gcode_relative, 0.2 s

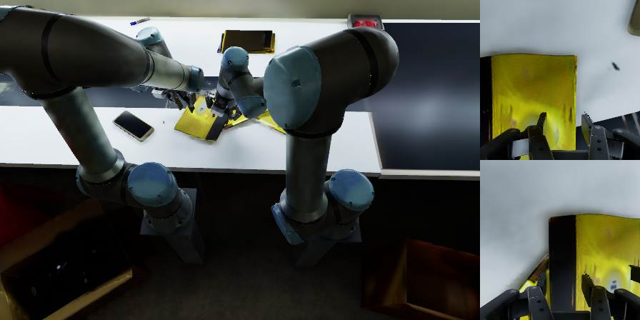R 354 114 45, 8 21 -97, 34 91 23, 48. L 405 252 32, -8 -21 -97, 33 92 -23, 48. Camera -338 1 970, 49 3 -87, 4 -100 -2

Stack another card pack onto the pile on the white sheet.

T1 G91 G1 X-0.3 Y0.6 Z-2.3 A0.0 B0.0 C0.0 S48.2
T2 G91 G1 X0.0 Y-0.1 Z-1.8 A0.0 B0.0 C0.0 S47.9
